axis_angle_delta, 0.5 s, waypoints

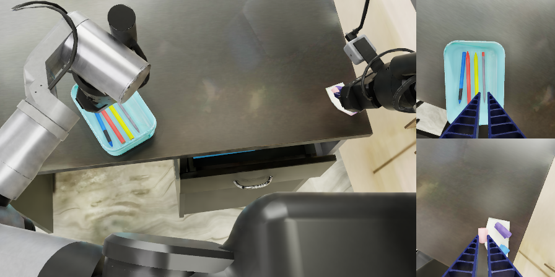R 430 -144 357, 43 29 -85, 54 -84 -1, 14. L 396 320 400, 33 8 -94, 56 -82 12, 13. Camera 4 199 1160, 37 -7 -93, -2 -100 6

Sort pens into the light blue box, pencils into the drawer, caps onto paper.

right position: -0.4 -2.4 0.0; rotation: -0.48 -0.19 0.86 0.8; gripper: 0.0
left position: 0.0 0.0 0.0; rotation: -0.77 -0.02 0.63 0.1; gripper: 1.4
